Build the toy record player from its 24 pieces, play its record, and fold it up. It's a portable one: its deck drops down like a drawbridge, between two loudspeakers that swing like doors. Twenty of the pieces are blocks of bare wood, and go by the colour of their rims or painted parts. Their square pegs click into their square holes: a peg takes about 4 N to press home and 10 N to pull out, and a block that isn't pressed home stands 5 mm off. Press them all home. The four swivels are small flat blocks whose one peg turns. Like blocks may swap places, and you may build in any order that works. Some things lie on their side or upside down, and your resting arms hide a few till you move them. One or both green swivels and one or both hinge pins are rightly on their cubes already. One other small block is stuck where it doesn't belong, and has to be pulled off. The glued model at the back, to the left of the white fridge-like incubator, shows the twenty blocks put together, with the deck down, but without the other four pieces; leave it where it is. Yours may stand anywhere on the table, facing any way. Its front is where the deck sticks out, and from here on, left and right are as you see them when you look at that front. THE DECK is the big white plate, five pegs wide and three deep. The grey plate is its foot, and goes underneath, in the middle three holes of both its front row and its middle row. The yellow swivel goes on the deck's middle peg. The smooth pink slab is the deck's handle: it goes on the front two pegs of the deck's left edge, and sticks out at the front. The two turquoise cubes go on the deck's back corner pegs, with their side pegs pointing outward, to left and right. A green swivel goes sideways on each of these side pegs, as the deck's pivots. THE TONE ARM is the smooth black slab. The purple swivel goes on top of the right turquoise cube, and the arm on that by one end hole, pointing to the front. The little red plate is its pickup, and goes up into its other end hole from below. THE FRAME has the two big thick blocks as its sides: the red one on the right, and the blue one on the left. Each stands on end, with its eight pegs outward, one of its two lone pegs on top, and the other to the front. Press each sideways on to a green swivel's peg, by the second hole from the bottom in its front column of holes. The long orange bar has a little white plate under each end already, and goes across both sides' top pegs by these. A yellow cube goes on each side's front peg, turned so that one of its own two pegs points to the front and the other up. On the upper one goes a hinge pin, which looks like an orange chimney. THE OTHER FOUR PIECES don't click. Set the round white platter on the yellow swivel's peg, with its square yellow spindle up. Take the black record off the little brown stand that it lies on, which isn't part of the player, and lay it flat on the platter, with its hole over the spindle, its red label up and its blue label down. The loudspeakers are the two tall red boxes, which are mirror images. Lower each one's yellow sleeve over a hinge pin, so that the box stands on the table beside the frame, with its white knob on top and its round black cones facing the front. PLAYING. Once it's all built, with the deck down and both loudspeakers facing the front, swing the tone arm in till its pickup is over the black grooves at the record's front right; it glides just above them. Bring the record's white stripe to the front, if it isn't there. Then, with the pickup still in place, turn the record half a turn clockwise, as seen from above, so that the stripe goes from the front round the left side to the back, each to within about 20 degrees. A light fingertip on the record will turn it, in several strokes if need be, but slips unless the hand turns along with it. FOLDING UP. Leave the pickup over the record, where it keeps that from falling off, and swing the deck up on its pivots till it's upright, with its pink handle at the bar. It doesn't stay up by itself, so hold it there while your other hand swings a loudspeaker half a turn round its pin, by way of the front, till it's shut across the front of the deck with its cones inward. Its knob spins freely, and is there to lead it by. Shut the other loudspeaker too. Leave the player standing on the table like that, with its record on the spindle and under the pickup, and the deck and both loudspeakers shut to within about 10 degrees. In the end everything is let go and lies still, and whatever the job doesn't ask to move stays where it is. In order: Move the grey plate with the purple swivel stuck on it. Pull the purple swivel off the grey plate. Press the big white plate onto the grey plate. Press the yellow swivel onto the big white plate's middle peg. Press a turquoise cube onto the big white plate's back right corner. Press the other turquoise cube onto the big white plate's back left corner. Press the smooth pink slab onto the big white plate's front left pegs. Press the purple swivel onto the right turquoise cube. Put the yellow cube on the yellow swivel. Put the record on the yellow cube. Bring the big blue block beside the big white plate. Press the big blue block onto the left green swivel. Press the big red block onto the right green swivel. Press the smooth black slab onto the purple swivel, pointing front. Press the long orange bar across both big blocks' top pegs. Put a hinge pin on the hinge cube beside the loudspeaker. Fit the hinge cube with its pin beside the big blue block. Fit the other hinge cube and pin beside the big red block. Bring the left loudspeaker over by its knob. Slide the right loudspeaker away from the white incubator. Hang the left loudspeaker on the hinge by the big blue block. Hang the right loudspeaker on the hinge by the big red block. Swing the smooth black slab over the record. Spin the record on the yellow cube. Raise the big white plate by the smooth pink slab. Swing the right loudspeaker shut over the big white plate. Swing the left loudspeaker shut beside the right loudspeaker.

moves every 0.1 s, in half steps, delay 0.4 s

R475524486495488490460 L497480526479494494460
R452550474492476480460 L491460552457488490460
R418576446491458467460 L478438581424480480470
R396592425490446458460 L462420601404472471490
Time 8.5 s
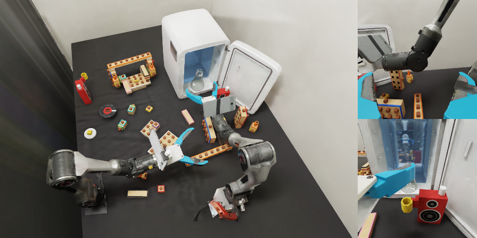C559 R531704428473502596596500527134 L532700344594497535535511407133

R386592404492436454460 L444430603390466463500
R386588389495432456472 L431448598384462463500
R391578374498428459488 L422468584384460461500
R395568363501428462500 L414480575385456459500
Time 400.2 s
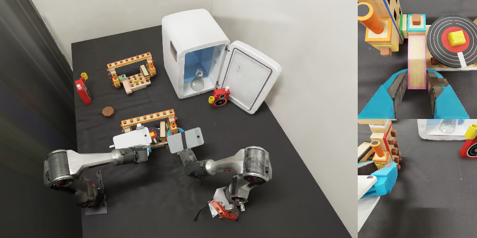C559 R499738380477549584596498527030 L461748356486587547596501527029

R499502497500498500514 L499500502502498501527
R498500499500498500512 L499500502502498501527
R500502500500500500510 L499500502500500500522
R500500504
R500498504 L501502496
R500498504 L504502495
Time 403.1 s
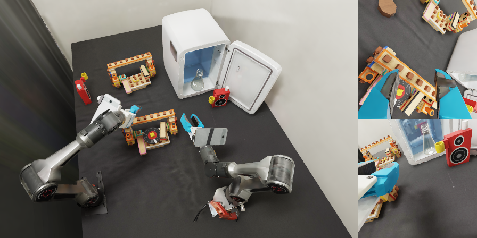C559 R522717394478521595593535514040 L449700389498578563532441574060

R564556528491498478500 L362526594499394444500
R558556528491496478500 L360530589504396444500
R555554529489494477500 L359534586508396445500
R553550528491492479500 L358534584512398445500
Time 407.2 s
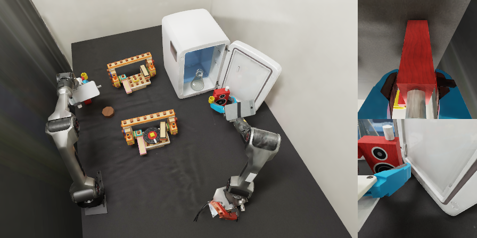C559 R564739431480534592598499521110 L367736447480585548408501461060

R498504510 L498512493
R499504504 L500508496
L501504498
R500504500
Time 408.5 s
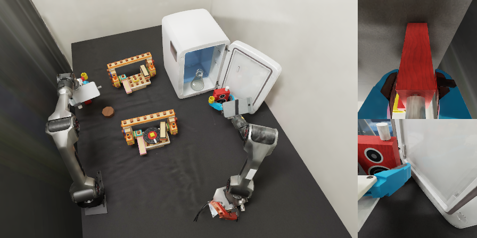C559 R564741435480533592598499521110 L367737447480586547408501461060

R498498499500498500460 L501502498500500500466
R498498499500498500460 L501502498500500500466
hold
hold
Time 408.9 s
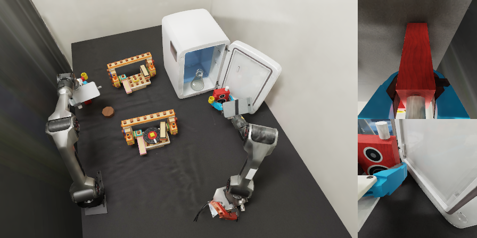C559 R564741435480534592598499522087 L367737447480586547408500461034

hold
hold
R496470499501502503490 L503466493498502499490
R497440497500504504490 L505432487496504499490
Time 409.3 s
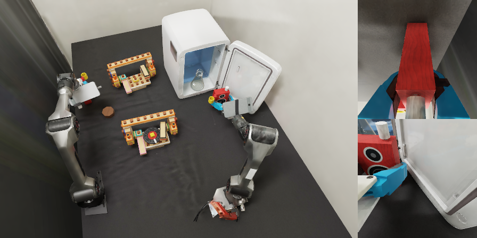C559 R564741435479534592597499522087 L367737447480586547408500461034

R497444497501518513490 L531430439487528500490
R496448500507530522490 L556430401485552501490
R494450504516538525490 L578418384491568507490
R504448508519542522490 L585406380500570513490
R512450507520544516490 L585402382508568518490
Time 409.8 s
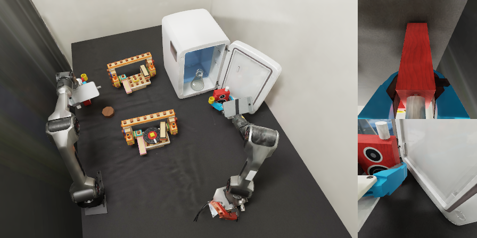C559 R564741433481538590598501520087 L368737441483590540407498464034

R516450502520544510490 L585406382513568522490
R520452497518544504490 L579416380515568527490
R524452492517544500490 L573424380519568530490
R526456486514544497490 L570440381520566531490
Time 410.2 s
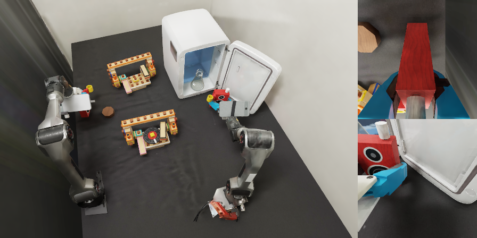C559 R562740432496536593599511500087 L380730417495594534400494502034

R527458480513546494490 L572452382520566531490
R524462475508546490490 L581474385519562522490
R520464469506548489490 L591488389518560515490
R517466459500548487490 L610496411515548495490
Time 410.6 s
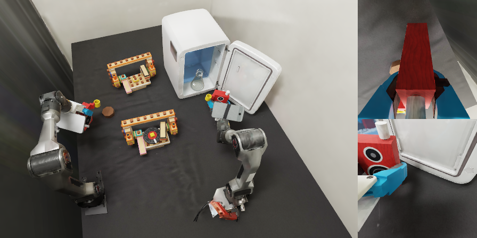C559 R562740429518534592597511477087 L393723389496593537412480542034

R516466451499548487490 L627500430509538476490
R516464446496544488490 L634492462503520458490
R515464444497542490490 L632482485498508448490
R516484457498532493490 L604482507499498452490
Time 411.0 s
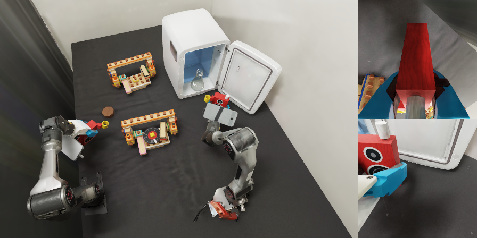C559 R562740424537535586591506458087 L406725369502592540429473565034

R515504471502524494490 L583488518500496460490
R514512486504514495490 L550498521503496474490
R512508496506508496490 L526500521506496485490
R510500497505504498490 L511492523509498493490
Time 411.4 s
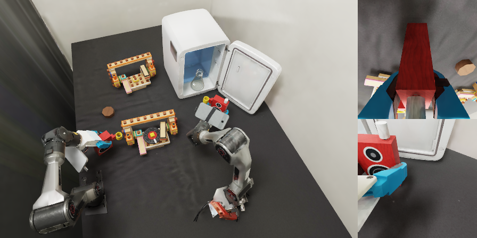C559 R561740416556537574580499440087 L426728361528590534430495571034

R510498497 L506490519506498496490
R508498496 L504488517505498498490
R508498496 L504488517505498498490
R508498496 L504488517505498498490
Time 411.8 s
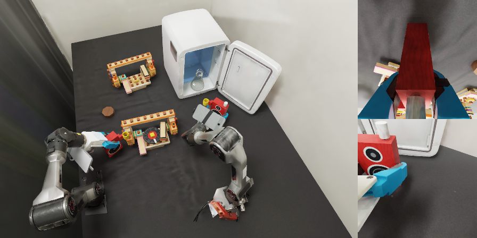C559 R562741415559535573578499438087 L431729362535588534429501571034

R508498496 L504488517505498498490
R508500496 L503488516505498498490
R507500498 L503490514
R505500498 L503490510
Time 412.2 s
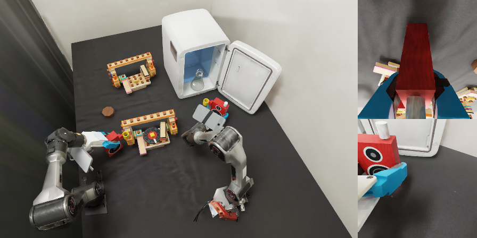C559 R562741415559535573578500437087 L431729362535587534429500571034

R505500498 L504490506
R505500498 L504492501
R505500498 L504492501
R505500498 L502494501
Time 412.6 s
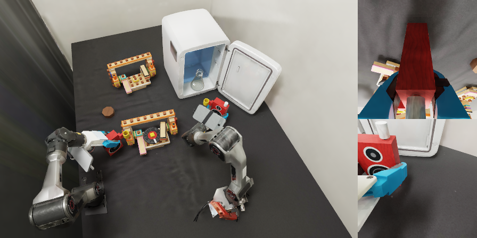C559 R562741415559535573578500437087 L430729363534587535429500570034

R503500499 L500494500
R503498499 L500496500
hold
hold
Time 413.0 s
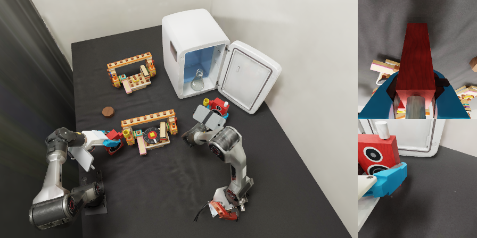C559 R563741415559535573578500437087 L431729364535587536429500570034

hold
hold
hold
hold
hold
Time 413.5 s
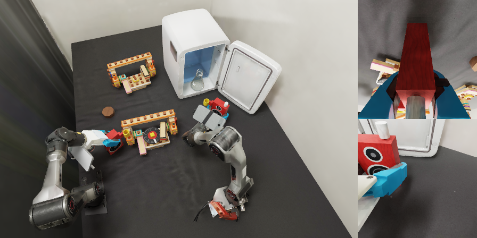C559 R563741415559534573578500437087 L431729364535587536429500570034

R502498501500502500527
R500500500500502500527
R500500500500502500523
R492504504499498502505
R490508505
R490508505
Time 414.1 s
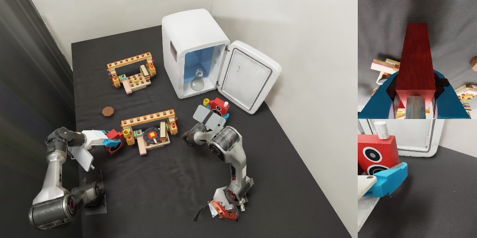C559 R564740414561533572577499436108 L431728364535586536429500570034

R490506505
R490506503
R492504504
R495502502
hold
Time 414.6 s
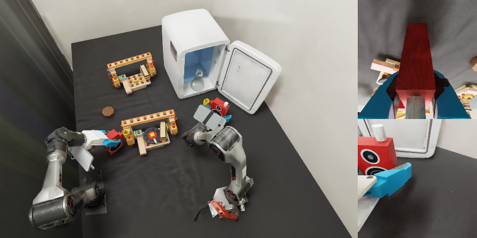C559 R564740414561534572576500436113 L431728364535586536429500570034

hold
hold
hold
L505502504501500498490
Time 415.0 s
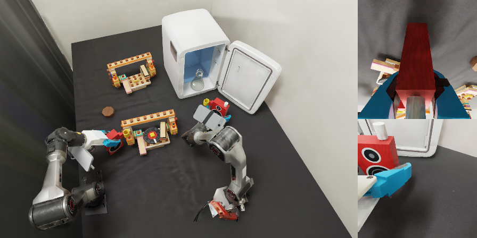C559 R563741415560534572577500436113 L431728364535586536429500570034

L509504505
L506508507
L504510506
L503514503
L503518499
L503520499
L501520496
L501518498
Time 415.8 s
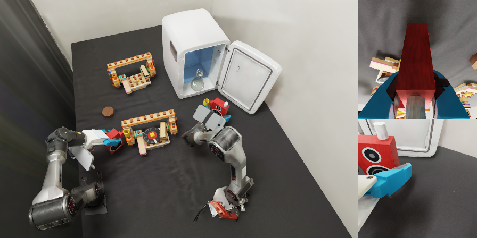C559 R563741415560534572577500436113 L432728365536586537429499570034

L503518499
L501516498
L501516498
L501514498
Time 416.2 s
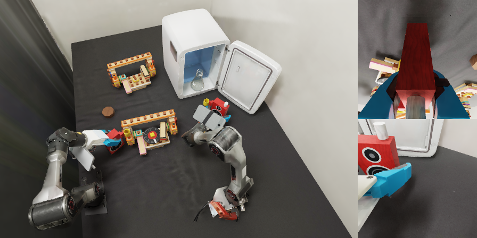C559 R563741415560534572577500436113 L432729365536586537429499570034

L501514498
L501512498
L503508499
L500506500
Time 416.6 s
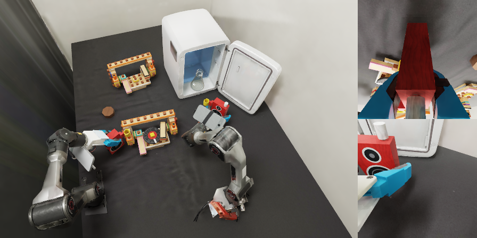C559 R563741415560534572577500436113 L432730365536586537429499570034

L500504500
hold
L498504499
hold
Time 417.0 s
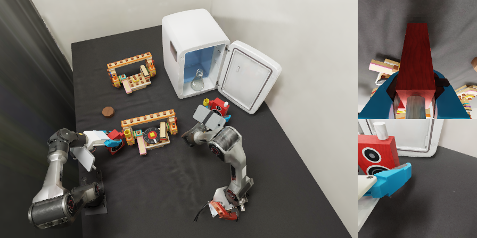C559 R563741415560534572577500436113 L432730365536586537429500570034

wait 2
L499510497498498499490
L499514497
L499522497
L497530497
L495538496
L494544493
L491542497495512502490
L487540500492524504490
L487538501491536507490
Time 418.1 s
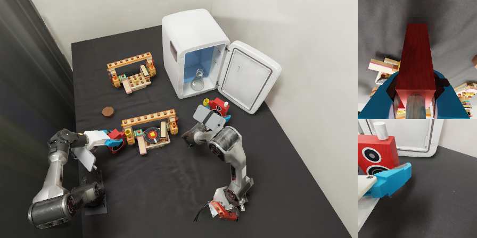C559 R563741415560534572577500436113 L433731366537584539429499570034

L486534503493540508490
L487534501493544508490
L495508507498546506490
L497502509500548504490
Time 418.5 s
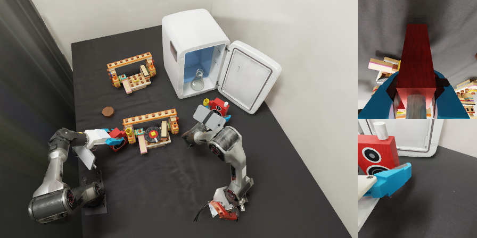C559 R563741415560534572577500436113 L434731369542583537436499577034

L496500511502548505490
L500500500500500500490
L500500500500500500490
L499500497500494500490
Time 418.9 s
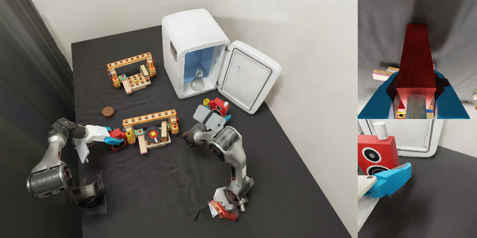C559 R563741415560534572577500436113 L434736370548585522454503589034

L500500494
L500500494
L498500493
L498502495499502504490
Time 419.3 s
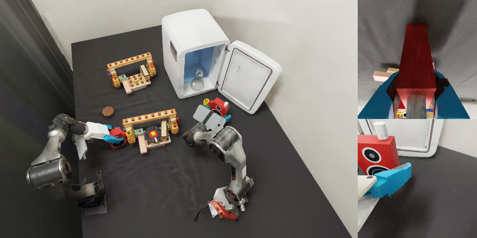C559 R563741415560534572577500436113 L434736371548585521455503589034

L497502497500502506490
L497502497499504508490
L497502497499508508490
L497502501500514506490
L499500504500520506490
L500500506500524504490
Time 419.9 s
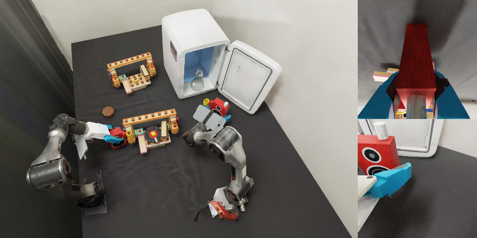C559 R563741415560534572577500436113 L434737371547586521456502590034

L499500508501526503490
L499500508503520503490
L498500506503514503490
L499500504503510503490
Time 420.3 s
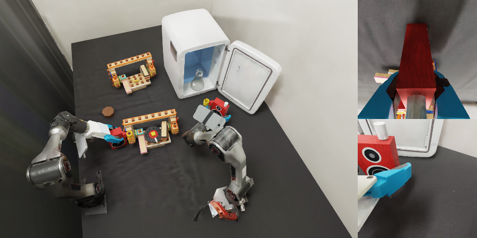C559 R563741415560534572577500436113 L434737371547587516463503593034

L497500501502506501490
hold
hold
hold
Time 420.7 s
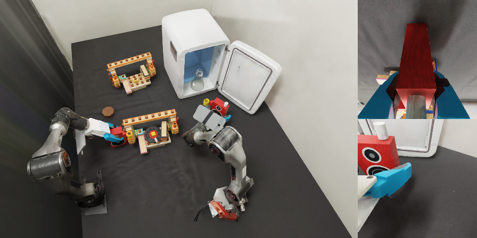C559 R563741415560534572577500436113 L434737372548587514469502595034

hold
hold
hold
hold
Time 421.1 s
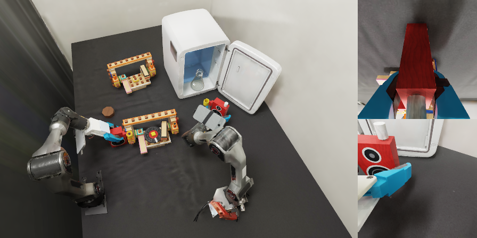C559 R563741415560534572577500436113 L434737372548587514470502595034

L498502495499500502514
L498502493499498502512
L498502493500498500510
L498502493
L502502490
L502502488496496499500
L504502489496496499500
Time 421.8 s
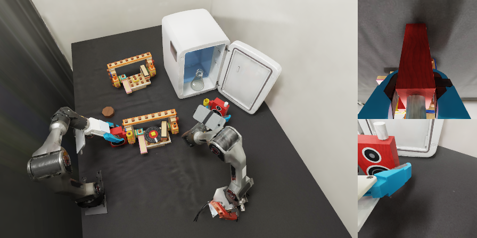C559 R563741415560534572577500436113 L434737373548587514471501596045

L503502491
L503500493
L501500496
hold
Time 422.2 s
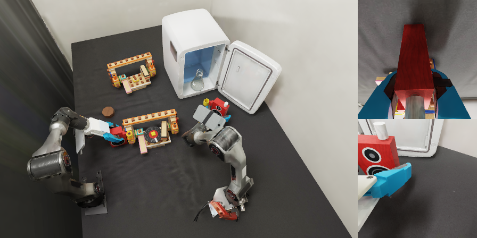C559 R563741415560534572577500436113 L434737372547587515471500596045

hold
hold
R485492484498498499500 L493490495501498503500
R469484469499496497500 L487482495504496506500
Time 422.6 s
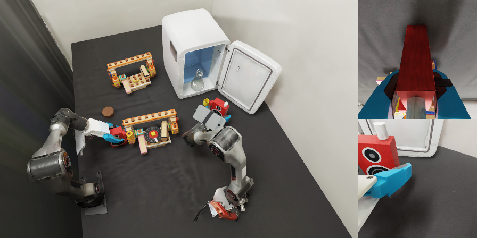C559 R563741415560534572577500436113 L434738372547587515469501595045

R444474468493476491500 L475468493510496512500
R431462472491460484500 L467458492515494516500
R429456478489448479500 L461450490519494518500
R425456485489440479500 L459448489521492518500
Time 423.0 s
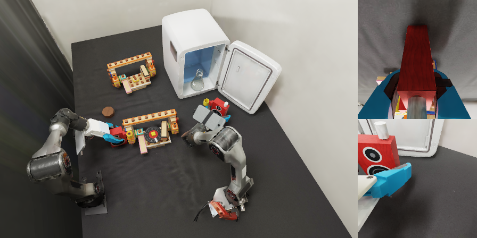C559 R561741414559534573578499438113 L433737371546587515468500595045

R429454490490438481500 L457448488523492519500
R435454491492440482500 L457448488522490521500
R441446491495438485500 L457446488524490522500
R445440492495438490500 L456446488525488520500
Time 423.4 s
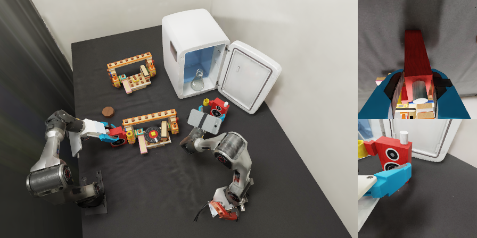C559 R548734410539534585592487463113 L426729370536589528465485592045

R458434504496442494500 L457446488523488519500
R466430511498444495500 L457448490521488518500
R475438521495452496500 L460452492519490518500
R482446525491456495500 L466454494518492515500
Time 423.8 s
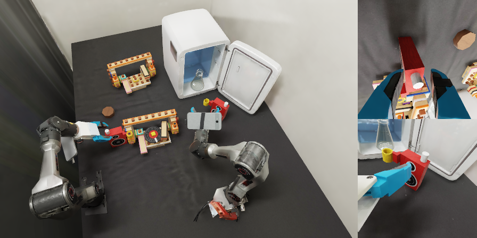C559 R539726409514536592598481492113 L421721368525588540462471588045

R488460532486460493500 L472460496514494514500
R494468534485462490500 L475466497513494511500
R504484529481464489500 L483474500510496508500
R512502526476464489500 L490480503506498507500
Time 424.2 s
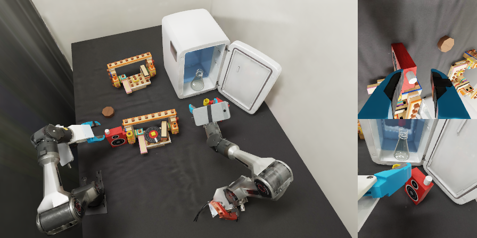C559 R535716413488540591596481521113 L414714366514585551460457581045

R517520517476468489500 L494486504
R520524510478472492500 L494486504
R518524503479476494500 L497486507
R522522500481478495500 L497484507
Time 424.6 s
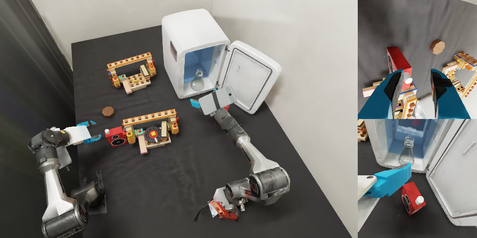C559 R537713419474550583589480540113 L412712366509584554459454579045

R525522496482480496500 L498486506
R526522495482480496500 L498490506
R527524491482480497500 L499494504
R530524488482480497500
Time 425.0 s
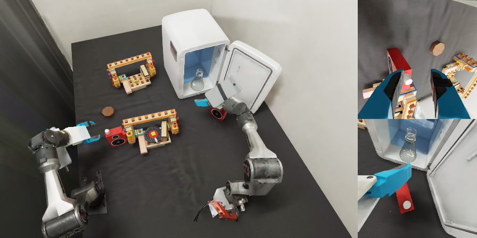C559 R541717420467559574583482552113 L412711366509584554460453579045

R533526485481480499500
R535526481481478499500
R538528478481478499500
R540528474480478501500
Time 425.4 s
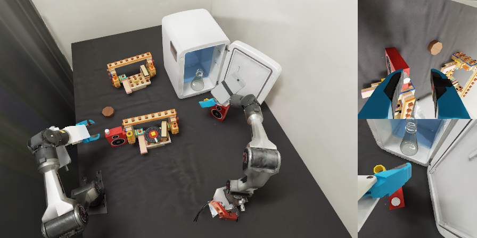C559 R547722420461568563577487563113 L411710366508583555460452578045

R538528473482478502500
R536528473484478503500
R525526477489482502500
R518526481492486504500
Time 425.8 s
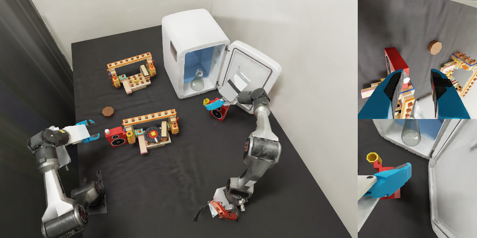C559 R553726418456573552571492570113 L411710366508583555460452578045

R507520488497490503500
R500518494499494504500
R495508496
R493500495
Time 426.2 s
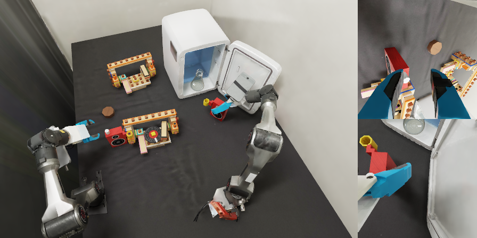C559 R559731415452577543564498577113 L411710366508583555460452578045

R493498495
R493496497
R494496498
R493496497
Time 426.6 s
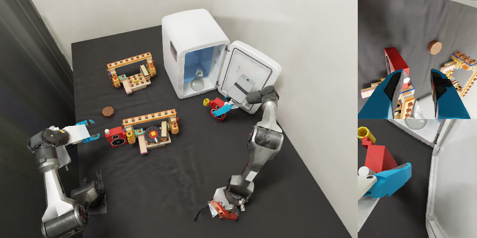C559 R560734415451577541562498578113 L411710366508583555460452578045

R495498496
R495498496
R497498497
R497498497
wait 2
